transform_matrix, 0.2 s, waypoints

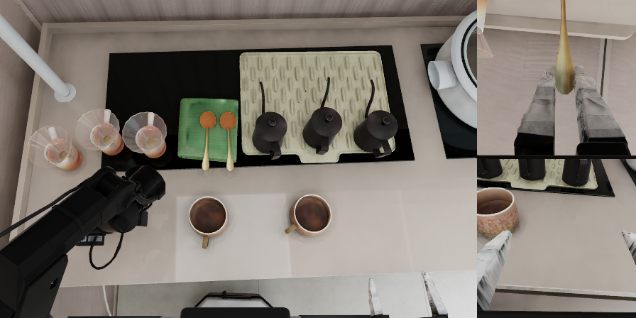R 130 -322 136, 98 7 -17, 7 -100 4, 101. L 253 312 139, 8 69 -72, -99 0 -11, 17. Camera 154 -1 853, 30 -1 -95, 0 -100 1
right matrix: 0.171 0.074 0.982 0.130 0.048 -0.997 0.066 -0.322 0.984 0.036 -0.174 0.136; gripper: 0.101
left matrix: 0.075 -0.994 0.083 0.253 -0.726 0.003 0.688 0.312 -0.684 -0.112 -0.721 0.139; gripper: 0.017

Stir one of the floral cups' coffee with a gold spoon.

left matrix: 0.099 -0.992 0.078 0.263 -0.749 -0.022 0.663 0.296 -0.655 -0.124 -0.745 0.137; gripper: 0.000
